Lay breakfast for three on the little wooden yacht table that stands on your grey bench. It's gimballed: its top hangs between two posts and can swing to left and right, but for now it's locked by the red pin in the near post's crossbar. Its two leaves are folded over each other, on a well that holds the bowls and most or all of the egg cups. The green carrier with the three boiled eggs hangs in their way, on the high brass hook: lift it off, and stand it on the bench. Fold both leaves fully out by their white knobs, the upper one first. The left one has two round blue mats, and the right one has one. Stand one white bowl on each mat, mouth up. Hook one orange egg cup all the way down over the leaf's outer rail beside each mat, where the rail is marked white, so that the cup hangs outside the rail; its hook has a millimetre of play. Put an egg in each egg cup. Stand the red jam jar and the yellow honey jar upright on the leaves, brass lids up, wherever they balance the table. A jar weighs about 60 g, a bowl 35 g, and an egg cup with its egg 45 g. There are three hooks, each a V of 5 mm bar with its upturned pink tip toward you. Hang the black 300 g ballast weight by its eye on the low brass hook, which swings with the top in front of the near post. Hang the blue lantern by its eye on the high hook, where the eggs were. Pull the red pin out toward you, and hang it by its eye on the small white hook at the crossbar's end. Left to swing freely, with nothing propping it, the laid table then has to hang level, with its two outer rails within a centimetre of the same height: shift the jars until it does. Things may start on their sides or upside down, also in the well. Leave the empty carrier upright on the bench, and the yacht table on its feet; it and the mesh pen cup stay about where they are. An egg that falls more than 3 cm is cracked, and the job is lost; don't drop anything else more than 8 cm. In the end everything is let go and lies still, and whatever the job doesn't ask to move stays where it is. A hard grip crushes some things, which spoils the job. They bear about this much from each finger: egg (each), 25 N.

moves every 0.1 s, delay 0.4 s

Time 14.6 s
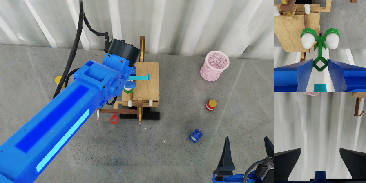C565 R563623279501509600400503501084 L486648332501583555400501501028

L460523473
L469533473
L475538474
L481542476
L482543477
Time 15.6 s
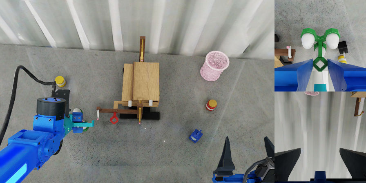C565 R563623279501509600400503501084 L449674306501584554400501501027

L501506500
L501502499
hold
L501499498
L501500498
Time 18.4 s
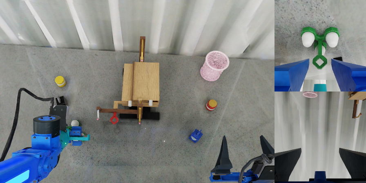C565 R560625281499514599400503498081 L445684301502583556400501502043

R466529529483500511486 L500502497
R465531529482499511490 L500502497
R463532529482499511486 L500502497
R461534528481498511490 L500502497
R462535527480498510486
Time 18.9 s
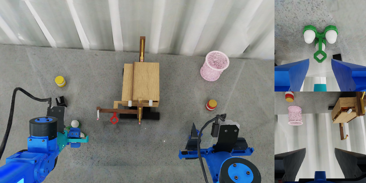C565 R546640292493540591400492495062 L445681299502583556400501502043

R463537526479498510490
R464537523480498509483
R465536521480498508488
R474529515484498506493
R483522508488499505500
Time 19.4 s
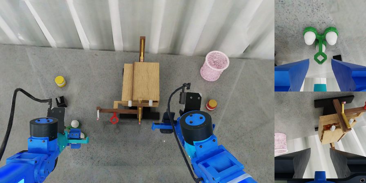C565 R527656308481566573403474498039 L445681298502583556400501503043

R493513502493500502500
R498508500496500500500
R501506499
R502506498
R502506498
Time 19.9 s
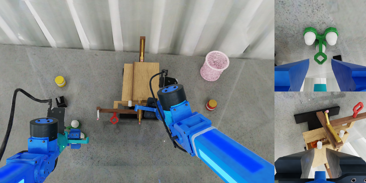C565 R515668317471578555407463502024 L445681298503583556400501502043

R501506498
R501505498
R501503499
hold
hold
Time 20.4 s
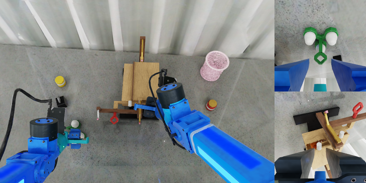C565 R514668317471579554407463503024 L445681298503583556400501502043

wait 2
R499504503500501501500
R497508506
R496509509
R495506510
R497501507
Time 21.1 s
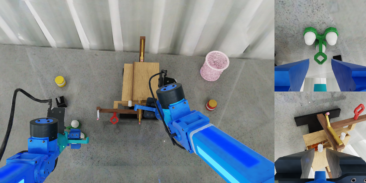C565 R515670317471580553407464503024 L445681298503583556400501502043

R498498504
R498497503502500502476
R498497503502500501476
R501498503501501500488
R501498502501501500489
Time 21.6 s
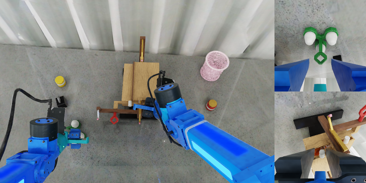C565 R514674319471580553407464504024 L445681298503583556400501502043

R501499502501501500489
R501499502
R501498502
R501499502
R501499502
R501499502
R501499502
R501499502
R501499502
R501499502
R501499502
R501499502
R501499502
R501499502
R501499502
R501499502
R501499502
R501499501
R501499501
R501499501
hold
R504494501
R507488501
R512485501
R516486500
R518490500
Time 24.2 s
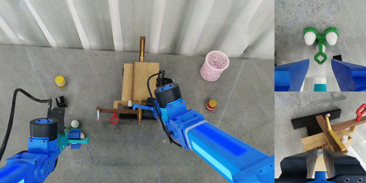C565 R513673319469579553408462503012 L445681298503583556400501502043

R520494501
R520498501
R520501501
R518505501
R515508501
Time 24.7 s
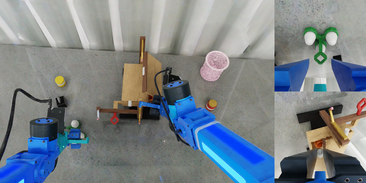C565 R518668319470579553408462504012 L445681298503583556400501502043

R509510501
R507513501
R504513501
R502512501
R500510501
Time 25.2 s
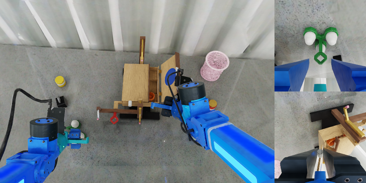C565 R527671319471580553407463505012 L445681298503583556400501502043

R499509501
R499505501
R500502501
hold
hold
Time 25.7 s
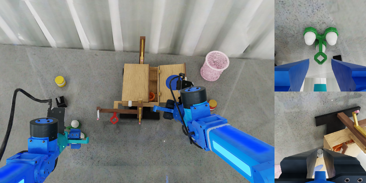C565 R528677319470579553408462505012 L445681298503583556400501502043

R500500501501499499514
R500500501501499499513
R499500500500498500510
R493504492497495502500
R492504492497495502500
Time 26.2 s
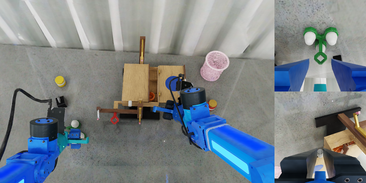C565 R528678319470579554408462505013 L445681298503583556400501502043

R493503493497496501500
R494503493497497501500
R496503495
R498502496
R499502498
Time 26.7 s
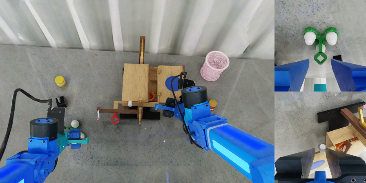C565 R530677321472578556407463505024 L445681298503583556400501502043

hold
hold
hold
hold
R503492494 L506488503500500497490
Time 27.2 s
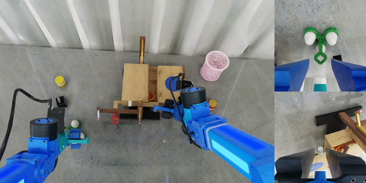C565 R529678319471579554407463504024 L445681298503583556400501502043

R507484489 L513476505500500494490
R522485487 L532476514499501490494
R535491488 L548486518497501487500
R544500488 L556496519497500486500
R544502491 L555499520497499487500
R533501494 L555498523498499488491
R522499496 L555498524499499488491
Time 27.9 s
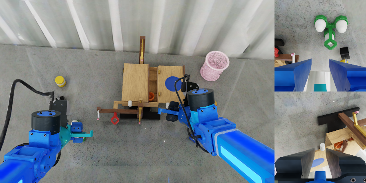C565 R534674315470579554407462504024 L453674302510582556400509504033

R509498498 L554499522499499488495
R503498500 L553498523499499488500
R500498501 L540497518499499491500
R500497501 L528498513499499493500
R500497501 L512499507500499497500
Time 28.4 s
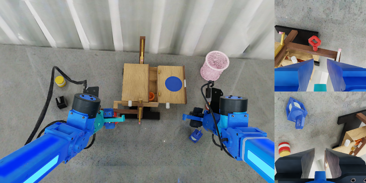C565 R550675311471579553407462505024 L480674312526581552404528504025

R500498501 L504500503
R500498501 L501499502
R500498501 L501499502
hold
hold
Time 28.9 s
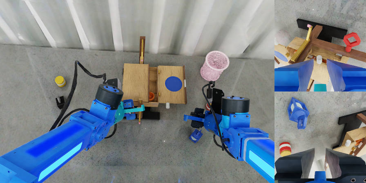C565 R550675311470579553407462504024 L494674317534579551408538503025

hold
hold
hold
hold
L501504504
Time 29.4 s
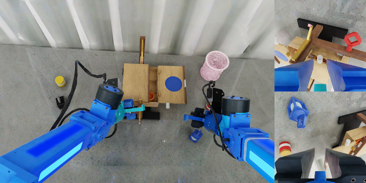C565 R550675311470579553407462504024 L495674318534579552408538503025

L503508507500500502500
L504510507
L503509507
L501505505
L500501502
L499499501501499501475
L499500501500499501475
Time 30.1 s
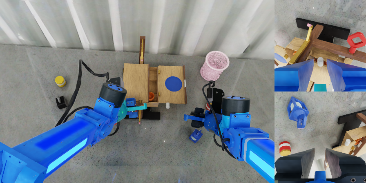C565 R550675311470579554407462504024 L496677320533579551407537503025

L499500501500500500488
L499500501500500500489
L499500501500500500489
hold
hold
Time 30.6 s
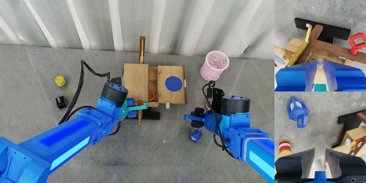C565 R550675311470579554407462504024 L497677320533579551407537503012

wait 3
L498494500
L497488500
L493484500
L489484500
L486488500
L484490500
L483495500
L481498500
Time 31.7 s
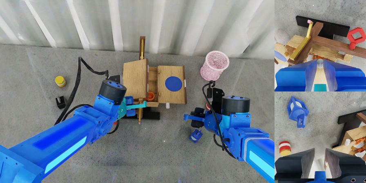C565 R550675311470579554407462504024 L496675320533579551407537502012

L481503500
L481506500
L485509501
L488511501
L491513501
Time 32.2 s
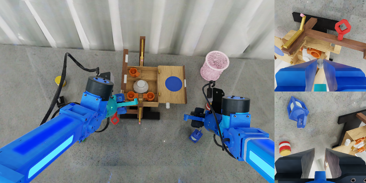C565 R550675311470579554407462504024 L488671321534579550407538503012

L494512500
L498510500
L499509501
L499505501
hold
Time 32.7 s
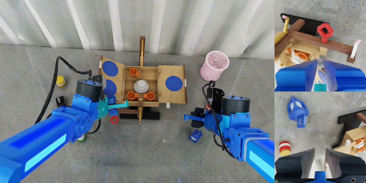C565 R550675311470579554407462504024 L482676321533580550407537503012

hold
hold
L500499501502499500514
L499499501501499500513
L500499500501499501511
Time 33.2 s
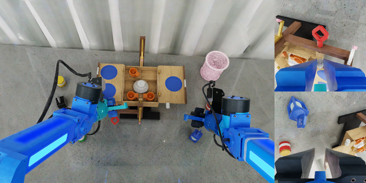C565 R550675311470579554407462504024 L482679321533580550407537502012

L500502497
L501502497
L500502497
L500502498
L500501498
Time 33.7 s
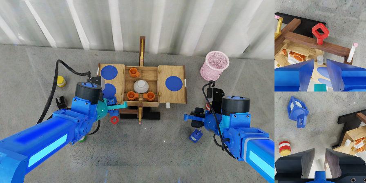C565 R550675311470579554407462504024 L481678322532579553407537503024

hold
hold
hold
hold
L497490495
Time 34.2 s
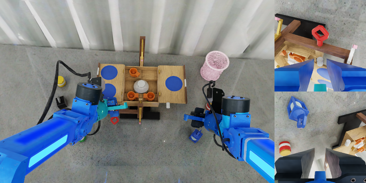C565 R550675311470579554407462504024 L481679321532579552407536502024

L493480490
L503477511499499507495
L515482533498498514495
L523491546498497519500
L522500547497496521500
L519509547496495521500
L518513546496495521500
L512513534496495516500
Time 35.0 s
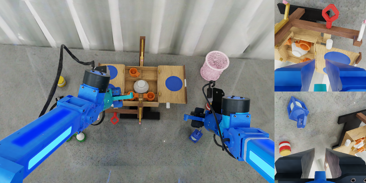C565 R550675311470579554407462504024 L485670328523582553404527501020

L506512521496496512500
L500507509498498507500
L497504502499499504500
L498502500
hold
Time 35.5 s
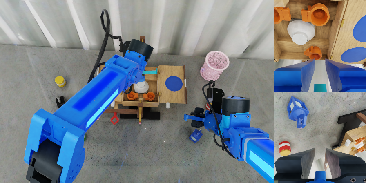C565 R550675311470579554407462504024 L496673350496586551400498496020

hold
hold
hold
hold
hold
hold
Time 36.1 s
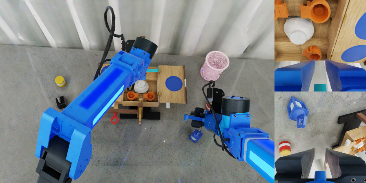C565 R550675311470579554407462504024 L496674351492586550400494494020

L500505503
L499510506
L499512507
L498510507
L499504506
L499501503
hold
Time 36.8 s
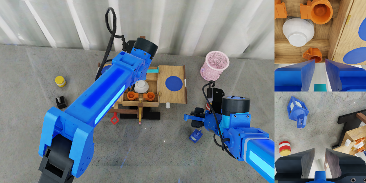C565 R550675311470579554407462504024 L496677352491586549400493494020

hold
L499500501500500499481
L500500501500500499481
L500500500500500499493
L500500500500500500495
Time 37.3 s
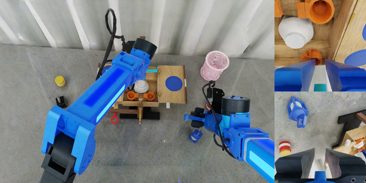C565 R550675311470579554407462504024 L495678354491586550400493494020

L500500500500500500495
L500500500500500500495
hold
hold
hold
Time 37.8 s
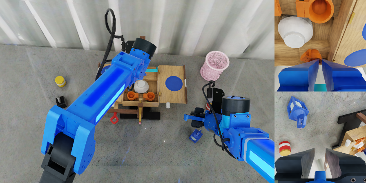C565 R550675311470579554407462504024 L495678354491586550400494494006

hold
L497492497
L494483494
L490479490
L488480488
L487481487500499500495
L486479488500497500495
L472485481500488500495
L458494472500480500495
L446499483500472500495
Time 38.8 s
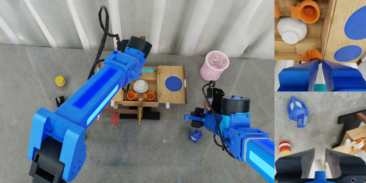C565 R550675311470579554407462504024 L491672350491587549400493493006

L442497498501468500495
L443496516501468500495
L449498527501471500495
L465508521500480500495
L478516511499487501495
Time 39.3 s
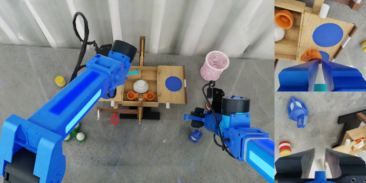C565 R550675311470579554407462504024 L475668341480587544405493469006

L494516503499494501495
L502512501500497501495
L502504501
L501502501
L499499501
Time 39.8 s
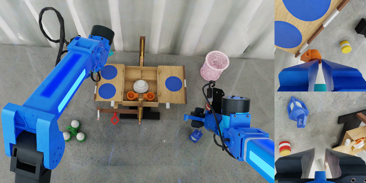C565 R550675311470579554407462504024 L457671351467587535421494439006

L499498501
hold
hold
hold
hold
hold
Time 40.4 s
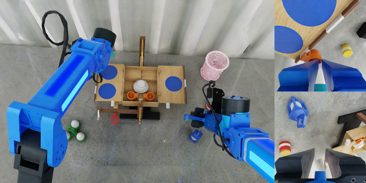C565 R550675311470579554407462504024 L458673351467588535421494439006

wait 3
L503499499500500501495
L506499499500500502495
L505499499
L502501499
L502503500
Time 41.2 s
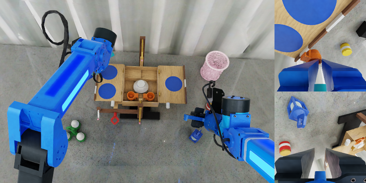C565 R550675311470579554407462504024 L458673351465587535422494438006

L502505500
L502506500
L502507500
L501507500
L501507499
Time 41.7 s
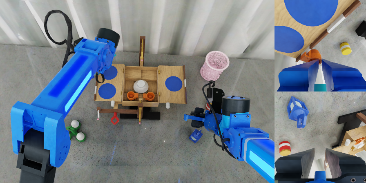C565 R550675311470579554407462504024 L459673351463586535422492438006

L500507499500501498495
L500507499
L500503500
L500502500
L500502499
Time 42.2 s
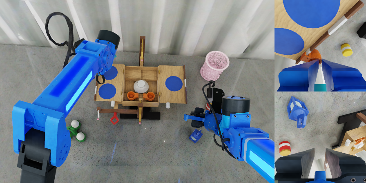C565 R550675311470579554407462504024 L459674351463586535422492438006

L500502499
L500502499
hold
hold
hold
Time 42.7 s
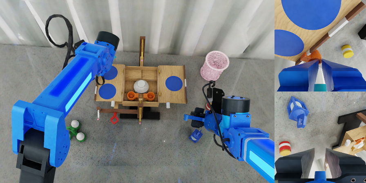C565 R550675311470579554407462504024 L459676351464586536422493438006

hold
L500501499499500499514
L500501499499500499514
L500501499499500500510
hold
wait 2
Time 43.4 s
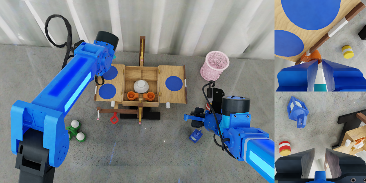C565 R550675311470579554407462504024 L459676351465587536422494438013

hold
L506491495
L511482490
L522482476497502497500
L527486466494503494500
